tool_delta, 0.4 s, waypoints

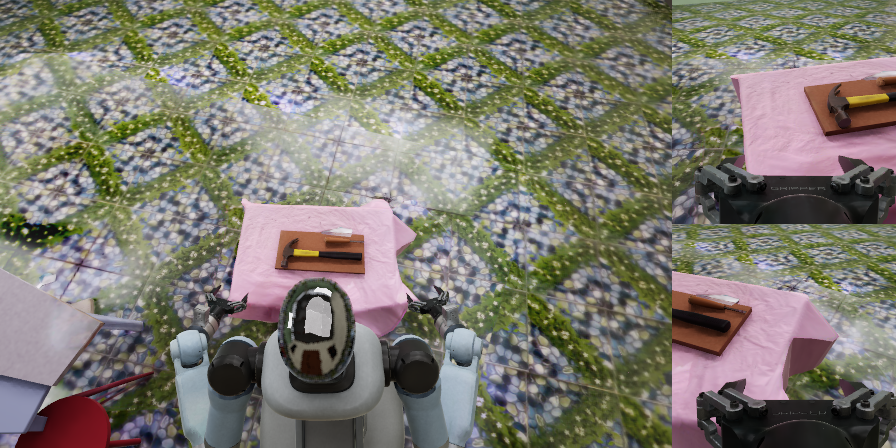R 288 1243 405, -23 60 77, 96 0 28, 104. L -380 1238 408, 19 59 79, 97 3 -26, 104. Camera 1377, -1 88 48, 100 1 0

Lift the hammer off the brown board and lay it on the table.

L517532531483497516456
